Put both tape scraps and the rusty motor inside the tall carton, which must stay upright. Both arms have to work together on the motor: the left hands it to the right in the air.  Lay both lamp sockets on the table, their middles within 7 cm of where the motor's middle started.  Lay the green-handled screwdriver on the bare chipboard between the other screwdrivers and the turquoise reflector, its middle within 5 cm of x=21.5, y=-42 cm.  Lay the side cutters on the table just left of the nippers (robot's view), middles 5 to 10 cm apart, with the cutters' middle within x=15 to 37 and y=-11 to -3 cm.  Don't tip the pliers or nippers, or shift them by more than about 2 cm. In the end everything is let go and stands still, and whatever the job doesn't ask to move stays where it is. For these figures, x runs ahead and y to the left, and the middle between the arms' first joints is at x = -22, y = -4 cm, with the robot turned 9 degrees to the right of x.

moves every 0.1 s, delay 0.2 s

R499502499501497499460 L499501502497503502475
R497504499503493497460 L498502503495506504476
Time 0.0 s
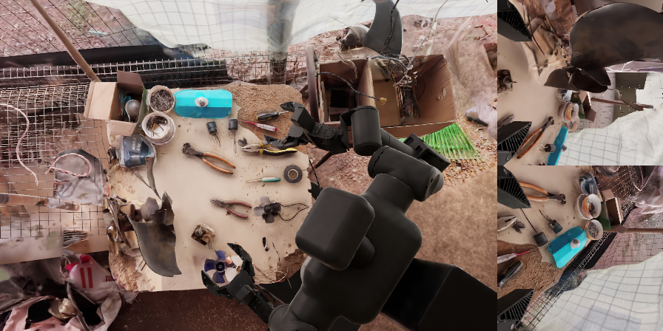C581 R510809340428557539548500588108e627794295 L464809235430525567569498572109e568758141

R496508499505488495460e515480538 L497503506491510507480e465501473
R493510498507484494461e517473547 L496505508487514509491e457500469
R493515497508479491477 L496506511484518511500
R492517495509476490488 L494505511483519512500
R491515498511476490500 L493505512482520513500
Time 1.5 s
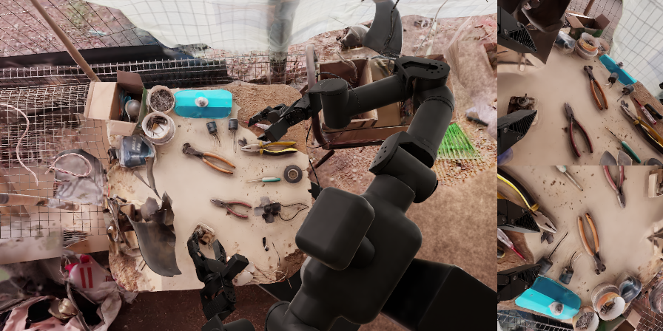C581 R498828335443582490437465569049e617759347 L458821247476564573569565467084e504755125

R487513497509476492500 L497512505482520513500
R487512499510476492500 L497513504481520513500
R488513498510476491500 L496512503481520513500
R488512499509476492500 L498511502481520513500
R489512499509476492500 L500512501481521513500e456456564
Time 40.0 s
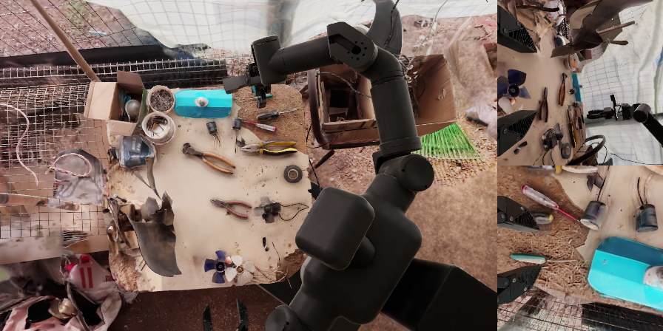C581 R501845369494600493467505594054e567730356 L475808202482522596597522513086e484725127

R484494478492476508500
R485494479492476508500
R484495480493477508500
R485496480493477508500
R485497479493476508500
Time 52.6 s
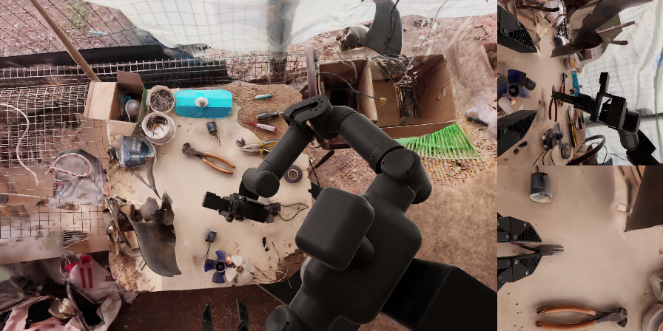C581 R471844273461592510526500597018e550777329 L475808202482522596597522513086e484725127

R499498502
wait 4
R494500505
R489501510500502500490
R478501522500504500490
R472501527500504500490e486481505
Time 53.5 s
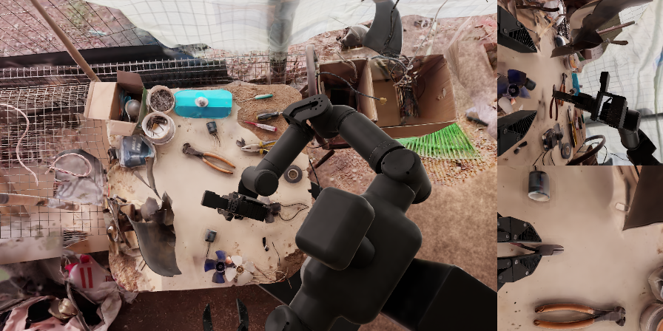C581 R471844274461592510526500597018e549776330 L475808202482522596597522513086e484725127

R461499539501506501490e482476505
R455500545501507501490
R460502542501507501490
R465502536501506500490
R476510523500503500490
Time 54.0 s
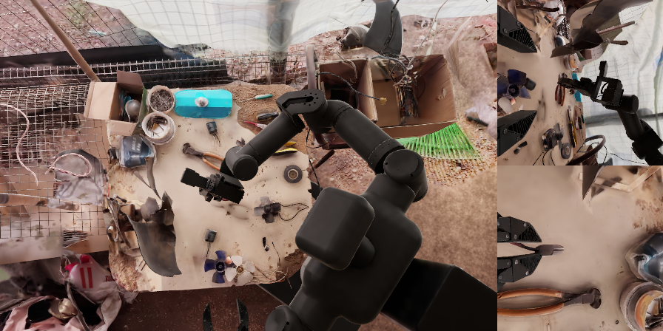C581 R453845292462592514536500593018e543768331 L475808202482522596597522513086e484725127

R484516515500502501490
R495520506
R500520500
R501517498
R501514498
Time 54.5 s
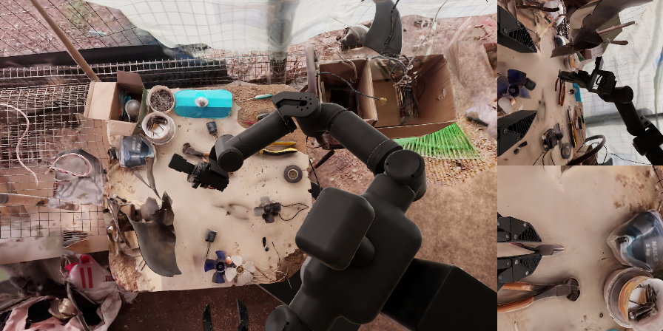C581 R444851302462591516540500592018e538766328 L475808202482522596597522513086e484725127

R500508498500500500514
R501504498500500500514
R500502498500500500511
R501502498500500499505e497497500
R501502499e497497500
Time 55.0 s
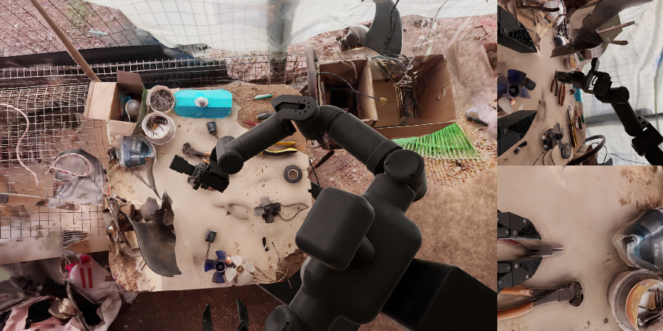C581 R444855301462591516540500592028e538768326 L475808202482522596597522513086e484725127

hold
hold
hold
hold
hold
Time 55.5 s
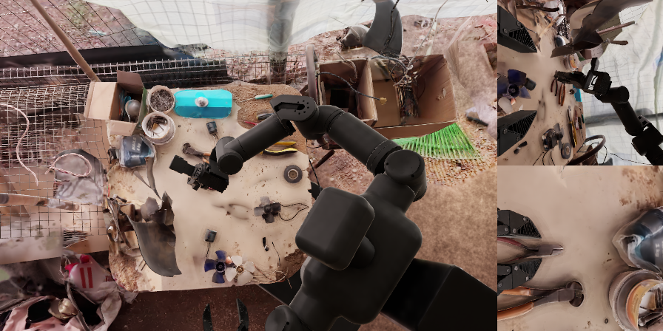C581 R444856301463591517540500592031e537767326 L475808202482522596597522513086e484725127

hold
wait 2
R500492500
R500485499
R501475507500503501524
R504469513500506502524
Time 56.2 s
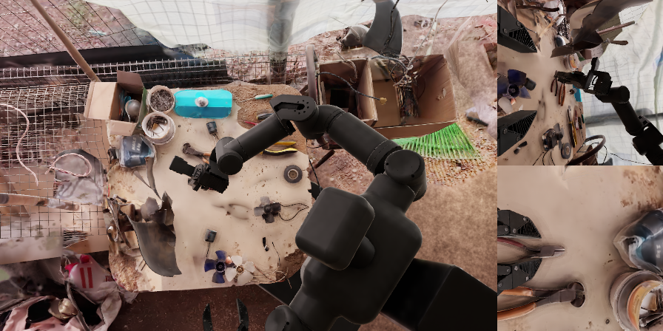C581 R444854301463592516540500592031e538767327 L475808202482522596597522513086e484725127

R511475533500516504517
R517483549500524506506
R525492557499527505500
R526493557499528506500
R524493555499528506500e526500517
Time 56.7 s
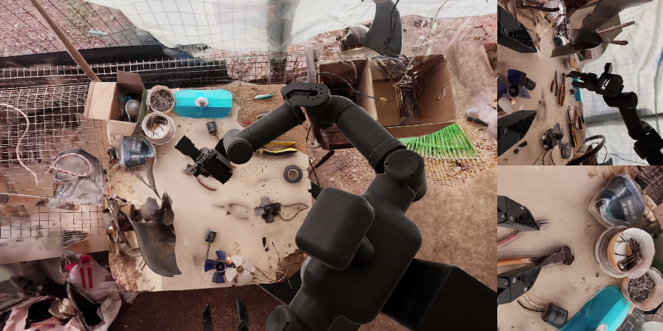C581 R449842316463589527563503577054e546766335 L475808202482522596597522513086e484725127

R524494552499526505500e521496515
R518498542500521504500
R512504531500518504500
R508510518499513502500
R505511510499509501500
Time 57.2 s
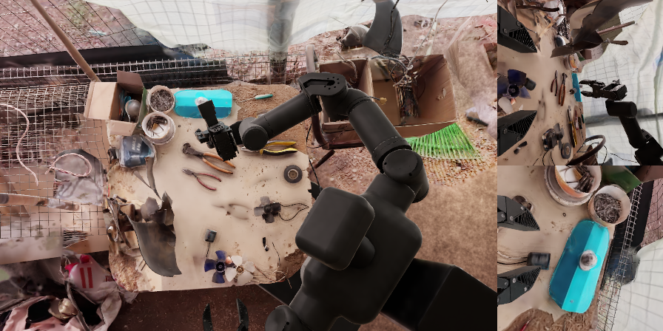C581 R459839342470586541590512541054e557768341 L475808202482522596597522513086e484725127

R502506503500504501500
R502503500e498497501
Re498495502
R500499502
R500499502
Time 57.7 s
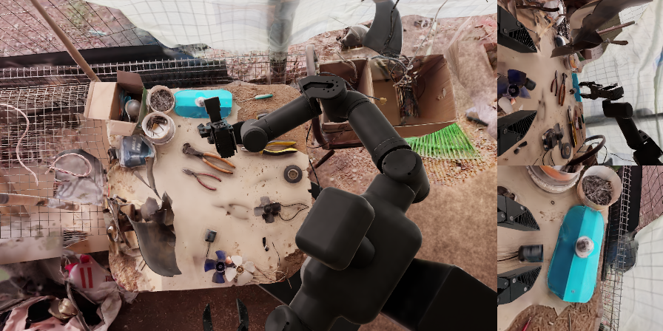C581 R461843345472586544594514531054e557770340 L475808202482522596597522513086e484725127

hold
hold
hold
hold
hold
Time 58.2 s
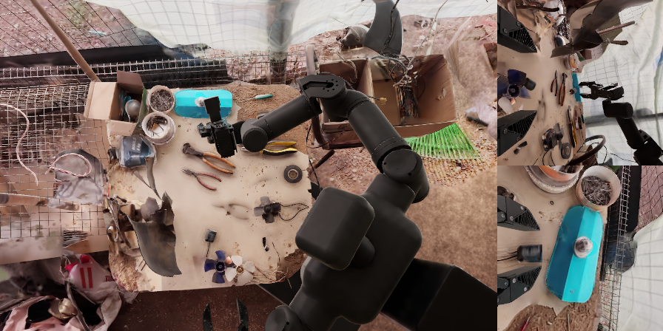C581 R461842345472586544594514531054e557769341 L475808202482522596597522513086e484725127

R501506500
R501511500
R501520499
R500525497
R500522496
R500517497e493501495
R498512497e493499497
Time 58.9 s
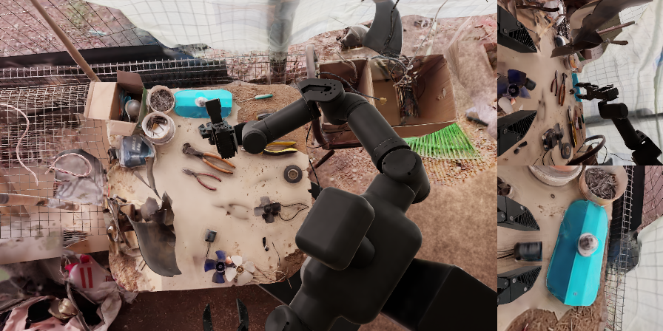C581 R461850346472585544594514531054e556771339 L475808202482522596597522513086e484725127

R498508499
R498504498500500500460
R499502498500500499460
R499501498499500499469
R500501498499500500480
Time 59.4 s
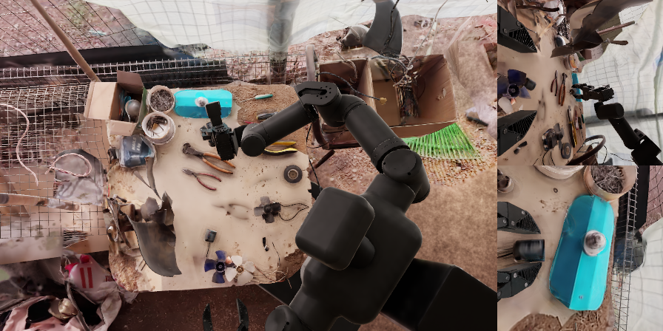C581 R460854346473585544594514531040e554772337 L475808202482522596597522513086e484725127

R500501498500500500480
R500501498500500500480
R500494498
R500486499
R499476501
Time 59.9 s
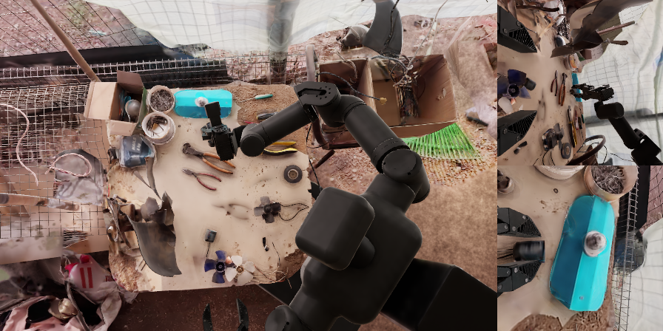C581 R461854345473586544594513531034e554771337 L475808202482522596597522513086e484725127

R498471503
R497475502
R497480502
R498489501e498490505
R498494502e498492504
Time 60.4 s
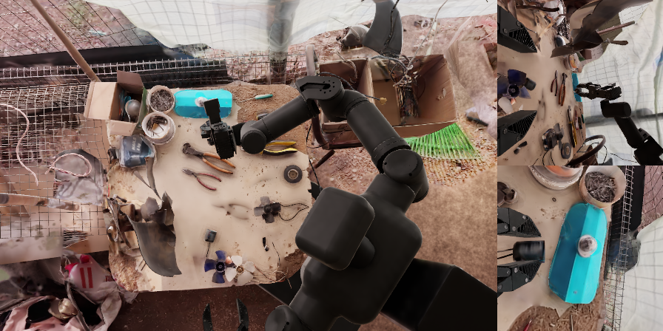C581 R461845345473586544594513531034e555768340 L475808202482522596597522513086e484725127

R499497502
R499498502
R499498501
R499498501
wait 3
R499495494500497500490
R499490487500494500490
R497484475500489500490
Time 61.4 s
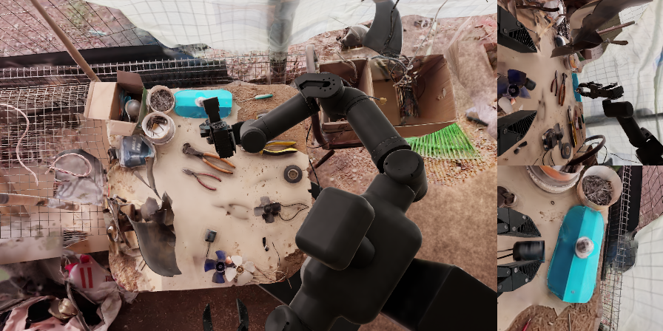C581 R460842344473586544594514532035e554765342 L475808202482522596597522513086e484725127

R495480467500486500490
R493484453500482500490e493486504
R492491442500478500490e488487500
R492497434501476500490
R491499432500477500490
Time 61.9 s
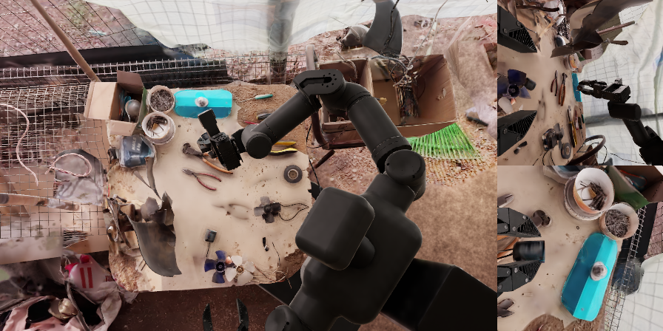C581 R458835327463586535583514553034e553762343 L475808202482522596597522513086e484725127

R492500431500477500490
R491499432500476500490
R492500432500476500490e474491485
R491499433500477500490e473490482
R492504436501477500490
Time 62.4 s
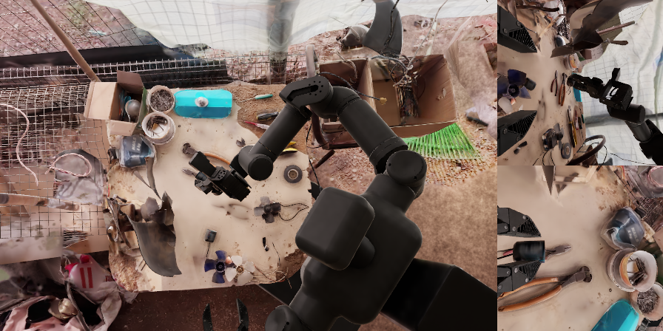C581 R454835293452586517553514583034e545760338 L475808202482522596597522513086e484725127

R492508437500477500490
R494517449500481500490
R494523462501484500490
R498530477501490499490
R500532486501495500490
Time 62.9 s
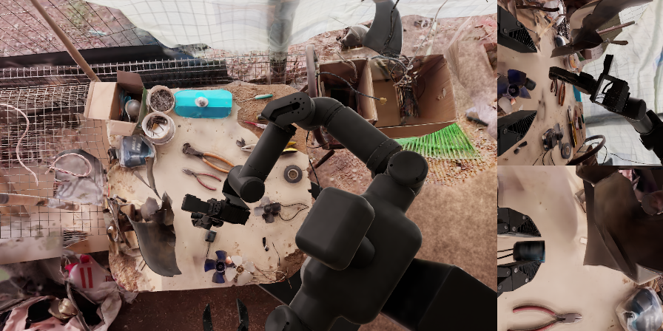C581 R450839262448586496517515597034e533758328 L475808202482522596597522513086e484725127

R502527494e503519490
R503520497e505517494
R501514497
R501512498
R501507497499499499514
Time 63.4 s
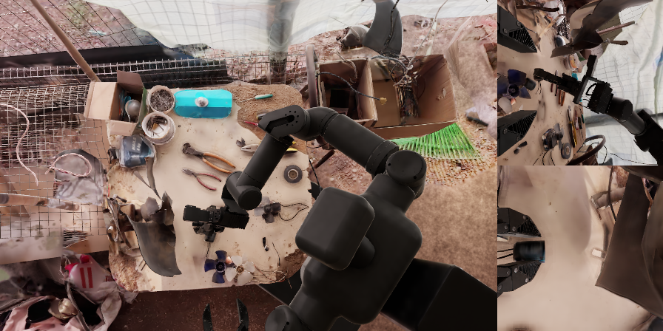C581 R449851258449586494510513599034e532764322 L475808202482522596597522513086e484725127

R501503498500499499512
R500500499500500500509
Re502504499
hold
R501502499
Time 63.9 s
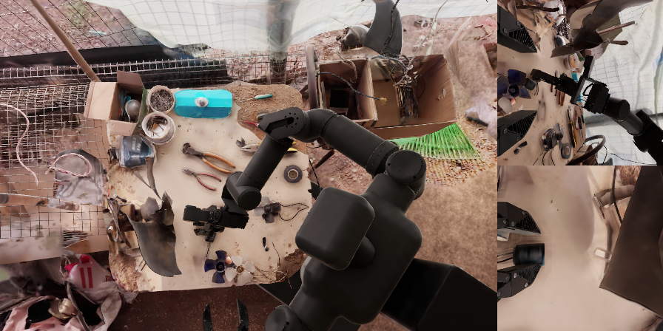C581 R449853257449586493510514599044e532765321 L475808202482522596597522513086e484725127

hold
hold
hold
hold
hold
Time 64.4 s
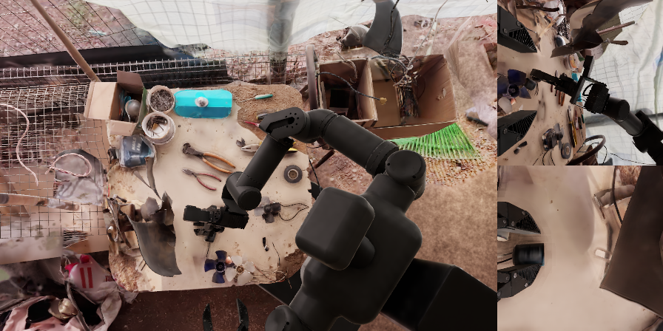C581 R449854257449586493510514599045e532765321 L475808202482522596597522513086e484725127

hold
R500492501
R500485502
R502476503500498500490
R505471503501495500490
R513479498503486500492
R521490493505479499500e502485512
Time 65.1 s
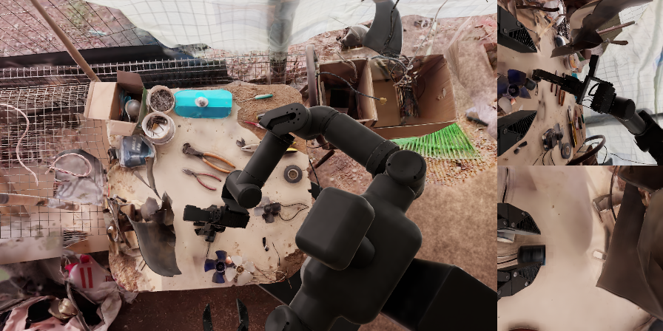C581 R451847257450586492508513599040e533763324 L475808202482522596597522513086e484725127

R528497493507475498500e501486510
R529498490506474498500
R529498491506474499500
R529499492507473499500
R530499492507473498500
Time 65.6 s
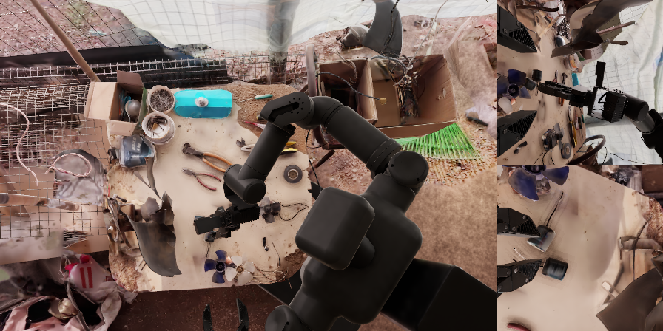C581 R464844252458589481467505594035e532754328 L475808202482522596597522513086e484725127

R530499490507473498500
R530499490507473498500e492487495
R530499490507473498500e493490493
R530498487506473498500
R530498487506473498500
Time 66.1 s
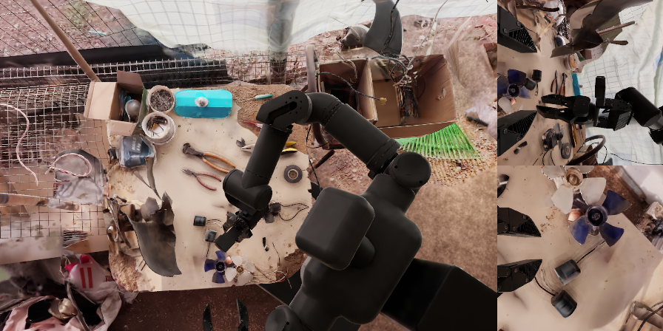C581 R480844247474593474425497566035e528745327 L475808202482522596597522513086e484725127

R531500489507473498500
R531500490507473499500e491493487
R532500490506472498500e493499488
R533499487505473497500
R529502489506475498500
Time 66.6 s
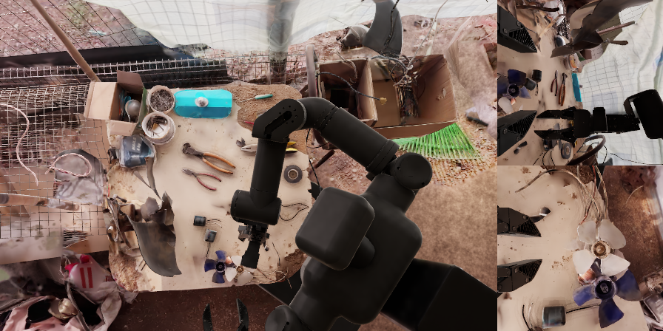C581 R496844242490597476402495522035e523741321 L475808202482522596597522513086e484725127

R527505487505476498500e507541494
R523509487503480497500
R519511491502483497500
R514510497502488497500
R510508498502492498500
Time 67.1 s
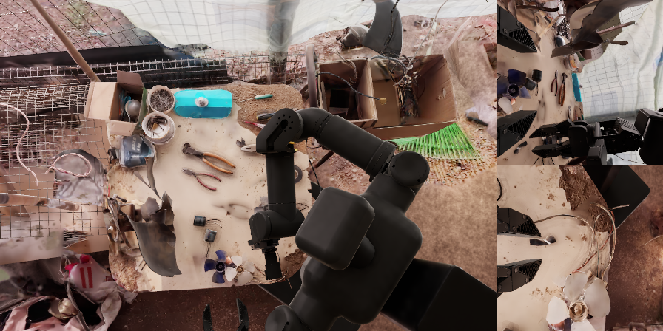C581 R505846237500599484402497481035e524753318 L475808202482522596597522513086e484725127

R506504499501496499500
R506502499
R502500500
hold
hold
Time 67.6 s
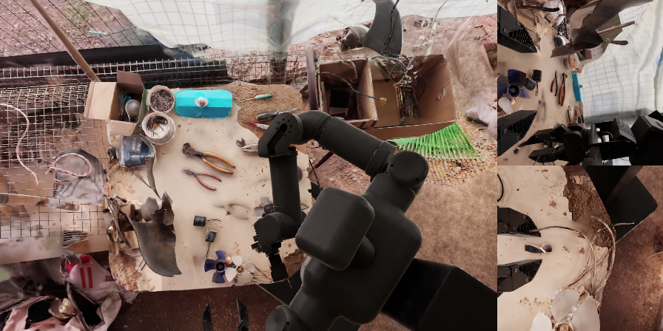C581 R509849236504599487405500469035e525758317 L475808202482522596597522513086e484725127

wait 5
R501503500
R502506500
R501506499
R500505499
R501506499
R501506499
R500506499e505511500
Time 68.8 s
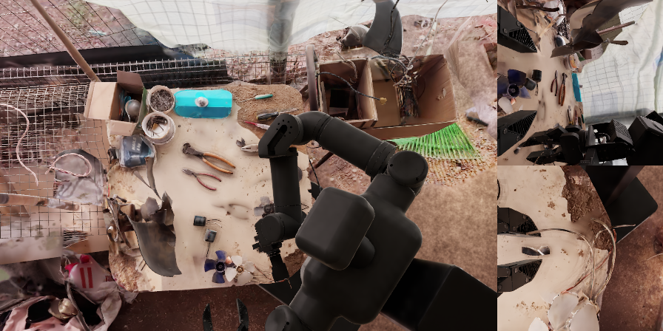C581 R510851236504599487405500469035e526759317 L475808202482522596597522513086e484725127

R499506499e506511500
R502507500
R501506500
R500507500
R499506500
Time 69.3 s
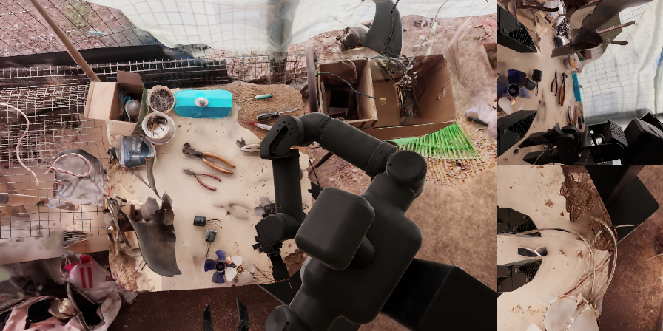C581 R511854236505599487405500468035e528763317 L475808202482522596597522513086e484725127

R499505500
R498505500e506510500
R499505500e507512500
R502506500
R500506500
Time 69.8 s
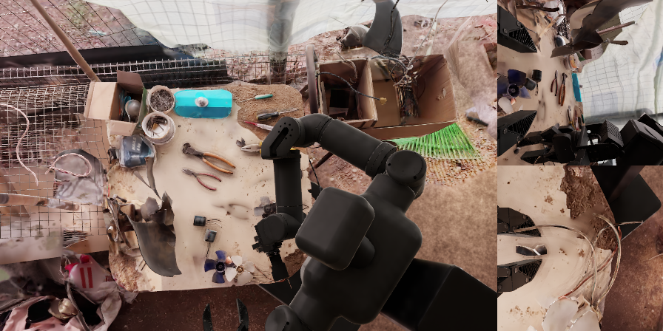C581 R510856236504599487405499468035e529765317 L475808202482522596597522513086e484725127

R499506500
R500500500
hold
hold
hold
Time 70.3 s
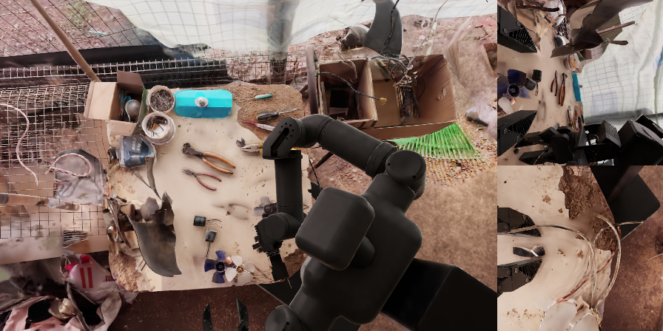C581 R510857236504599486405500468035e530766317 L475808202482522596597522513086e484725127

hold
R500499499
R500499499500499500466
R500499499499499500466
R500500501500500500477
R500501502500501500486
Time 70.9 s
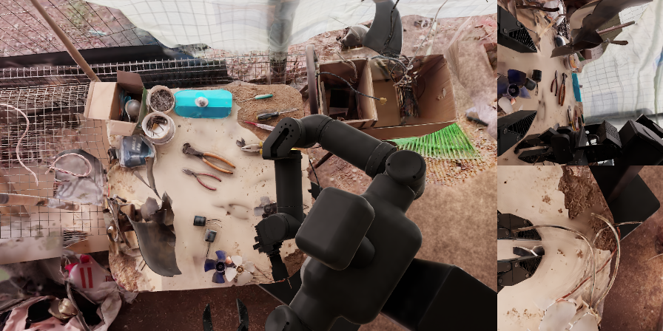C581 R510857236504599486405500468020e530766317 L475808202482522596597522513086e484725127

R500500501500500500486
R500500501500500500486
R500492501
R500483501
R497470499
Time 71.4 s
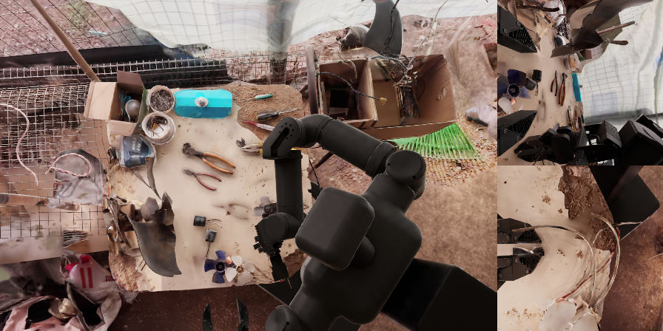C581 R511856236505599486405500468015e530766317 L475808202482522596597522513086e484725127

R496462499e496489504
R496475498e498494502
R497492498
R498498500
R498498500
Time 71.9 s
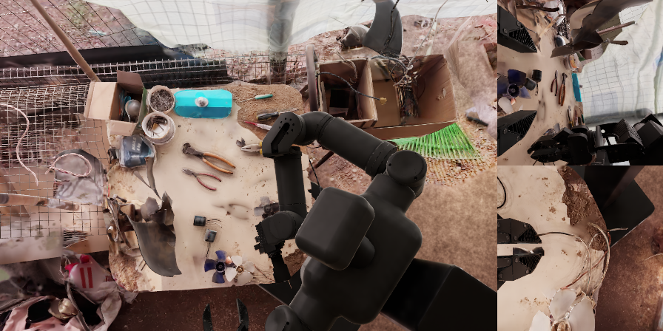C581 R511845236505599486405500468015e529763318 L475808202482522596597522513086e484725127

R498498500
R498498500
R498499500
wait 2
R503494506500499500490
R506489512501497499490
R511482521502495498490
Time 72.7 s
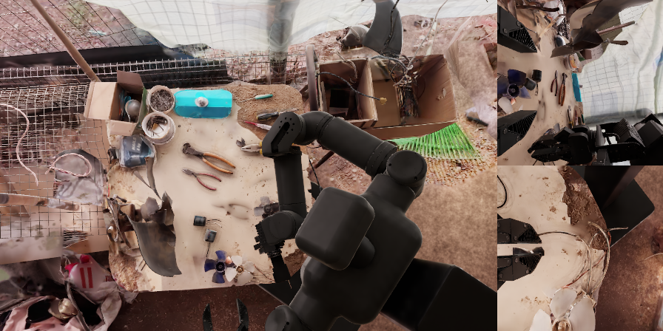C581 R511844236504599486405500468015e529761319 L475808202482522596597522513086e484725127

R513477528502494498490
R518477539503492498490
R521479547504491498490
R526487554504491498490
R527493557504491497490
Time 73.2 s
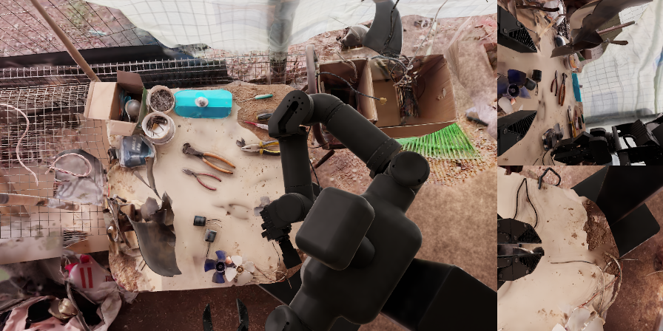C581 R517835247509599489409504459015e531752329 L475808202482522596597522513086e484725127

R529496560504491497490
R528497560504491497490
R530497560505491496490
R529497560505491497490e548457519
R529497560505492497490e550460514
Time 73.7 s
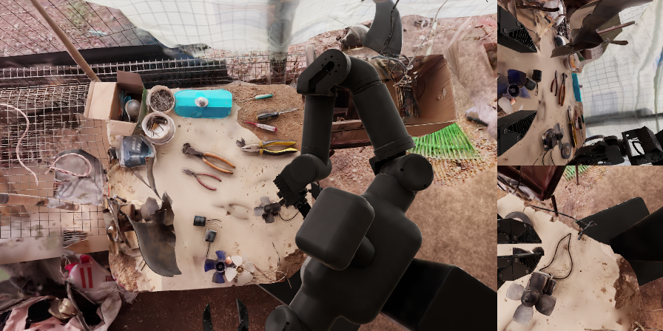C581 R533831278516599498420512441015e554731350 L475808202482522596597522513086e484725127

R528496561505492497490
R529497560504492497490
R529497560504492497490
R529497559505492497490
R528496559505492497490
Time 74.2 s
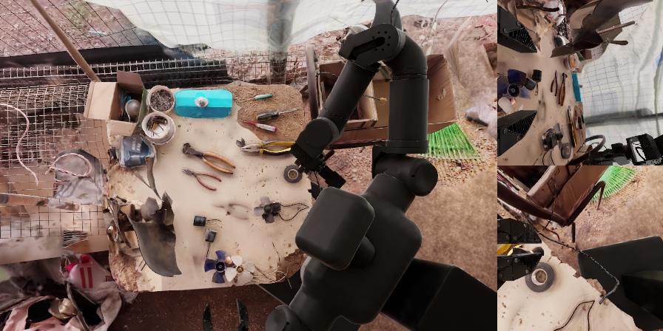C581 R547830304520598507432519429015e578716357 L475808202482522596597522513086e484725127

R528496558504493497490e543490493
R527496559504493497490e538491491
R527496559504492497490
R527497558504492498490
R525504552504493498490
